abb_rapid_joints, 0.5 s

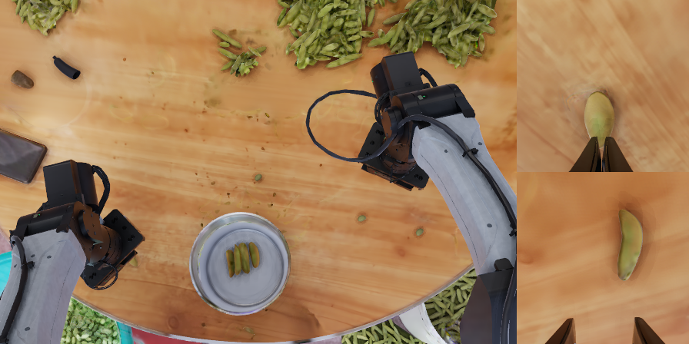R joints 13 125 100 -64 0 38, 409 -125 55, 0 0 -100, -43 -90 0, 32. L joints 16 99 57 -48 0 -31, 274 298 34, 1 0 -100, 73 -69 0, 5. Camera 192 28 836, 26 6 -96, 2 -100 -6
T_ROB_R: MoveAbsJ [12.8,125.3,99.6,-64.1,-0.2,38.4], vmax, fine, tool0;
T_ROB_R: g_MoveTo 31.5;
T_ROB_L: MoveAbsJ [15.8,98.7,57.1,-47.9,0.0,-30.6], vmax, fine, tool0;
T_ROB_L: g_MoveTo 5.0;

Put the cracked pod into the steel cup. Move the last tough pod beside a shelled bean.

T_ROB_R: MoveAbsJ [10.2,127.6,101.7,-64.3,-0.2,38.1], vmax, fine, tool0;
T_ROB_R: g_MoveTo 31.7;
T_ROB_L: g_MoveTo 4.6;
